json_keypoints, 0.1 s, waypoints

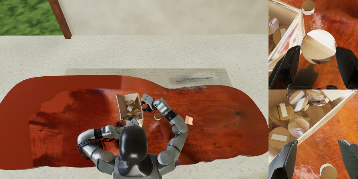R 384 -58 174, 35 50 -79, 85 -52 4, 55. L 241 -3 144, 42 -63 -65, -84 -55 -2, 49. Camera -127 -7 1117, 57 2 -82, 2 -100 -2
{"right": {"points": [341.7, -118.7, 269.2, 351.6, -38.5, 172.8, 415.6, -77.9, 175.9]}, "left": {"points": [189.9, 72.3, 222.3, 211.7, -22.2, 143.6, 269.8, 15.6, 144.8]}}

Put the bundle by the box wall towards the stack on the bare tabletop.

{"right": {"points": [344.9, -111.5, 275.8, 353.4, -31.4, 179.4, 418.7, -66.1, 184.8]}, "left": {"points": [180.0, 67.9, 203.0, 206.8, -23.7, 124.0, 257.5, 11.1, 124.9]}}
